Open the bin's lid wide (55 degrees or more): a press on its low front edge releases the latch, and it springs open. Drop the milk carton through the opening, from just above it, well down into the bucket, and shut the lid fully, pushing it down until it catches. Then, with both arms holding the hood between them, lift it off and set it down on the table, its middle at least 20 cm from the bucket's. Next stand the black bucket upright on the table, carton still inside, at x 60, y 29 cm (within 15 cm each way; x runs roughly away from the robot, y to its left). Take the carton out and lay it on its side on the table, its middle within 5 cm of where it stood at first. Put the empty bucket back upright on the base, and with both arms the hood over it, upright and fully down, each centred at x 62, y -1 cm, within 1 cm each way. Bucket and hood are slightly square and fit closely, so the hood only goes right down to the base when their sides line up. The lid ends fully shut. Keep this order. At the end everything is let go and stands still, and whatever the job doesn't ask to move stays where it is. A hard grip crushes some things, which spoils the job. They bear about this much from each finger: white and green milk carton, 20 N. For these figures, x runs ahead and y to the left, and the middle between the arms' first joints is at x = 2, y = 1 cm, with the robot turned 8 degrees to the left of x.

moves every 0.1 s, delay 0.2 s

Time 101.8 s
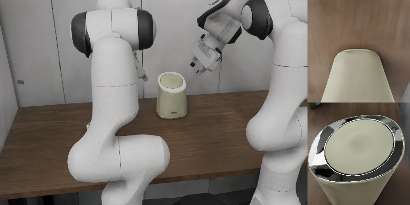C528 R547646604445583490478497597078e592559499 L492647590553584513478498597078e476563471

R514504504499500497500 L492502499
R507503504 L495501501
R501502503 L498501502
R497502502 L501500502
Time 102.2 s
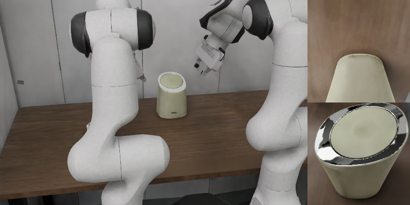C528 R551647604448585488478500597078e592559499 L490647589552585512478500597078e475563471

R497501501 L502500502
R497500500 L502500502
R497499499 L502500502
R498499499
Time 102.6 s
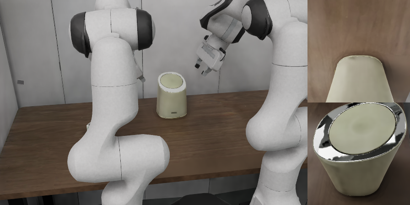C528 R552648605449585488477500597078e592560500 L489647589552585511478501597078e475563471

R498499499
hold
hold
hold
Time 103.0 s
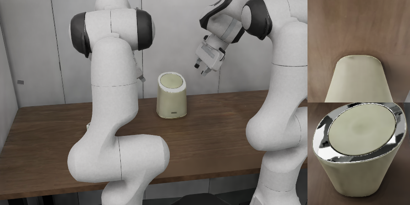C528 R552648605449585488477500597078e592560500 L489647590552585511478501597078e475563472

hold
hold
hold
hold
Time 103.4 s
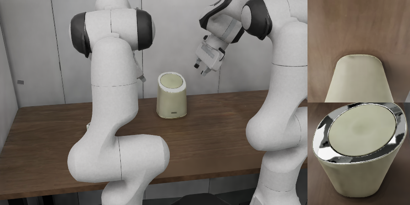C528 R552648605449585487477500597078e592560500 L489647590552585511478501597078e475563472

hold
hold
hold
hold
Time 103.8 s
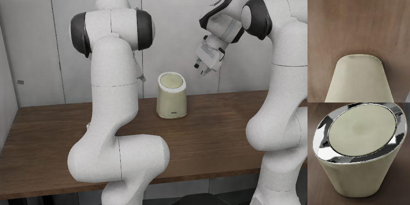C528 R552648605449585487477500597078e592560500 L489647590552585511478501597078e475563472

hold
hold
hold
hold
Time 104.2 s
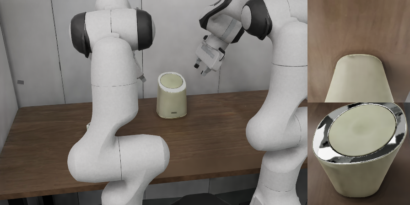C528 R552648605449585487477500597078e592560500 L489647590552585511478501597078e475563472

done
